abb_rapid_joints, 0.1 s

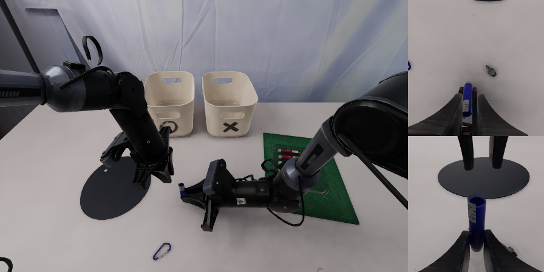R joints 34 124 -38 -47 -63 8, 255 40 51, 21 91 -37, 97 -23 -2, 12. L joints -29 102 -67 -17 58 -99, 271 87 114, -5 -25 -97, 98 -20 1, 14. Camera -9 1 493, 74 -1 -68, -1 -100 0
T_ROB_R: MoveAbsJ [34.2,124.4,-37.6,-47.0,-63.3,8.5], vmax, fine, tool0;
T_ROB_R: g_MoveTo 12.0;
T_ROB_L: MoveAbsJ [-28.8,102.1,-66.8,-17.1,58.4,-98.6], vmax, fine, tool0;
T_ROB_L: g_MoveTo 14.1;

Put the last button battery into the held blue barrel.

T_ROB_R: g_MoveTo 0.0;
T_ROB_L: MoveAbsJ [-22.5,102.2,-65.8,-16.7,59.7,-92.2], vmax, fine, tool0;
T_ROB_L: g_MoveTo 13.3;
